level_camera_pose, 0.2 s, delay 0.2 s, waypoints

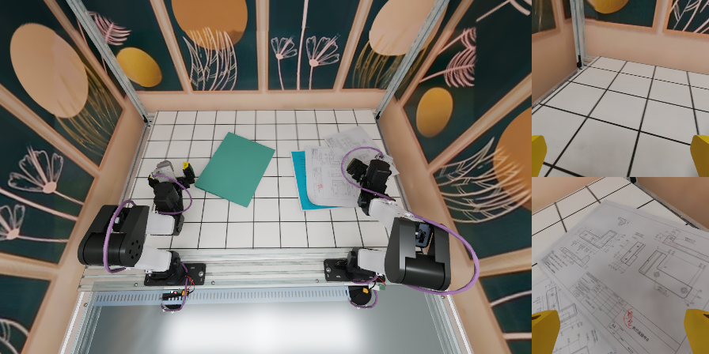R 384 742 468, 29 48 83, 87 22 -43, 79. L -352 721 451, -29 12 95, 95 -6 30, 93. Camera 845, 0 87 50, 100 0 0
R596685367529548583587522457079 L412680363471512595595494530093

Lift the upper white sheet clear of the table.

R601687366529567569578525443073
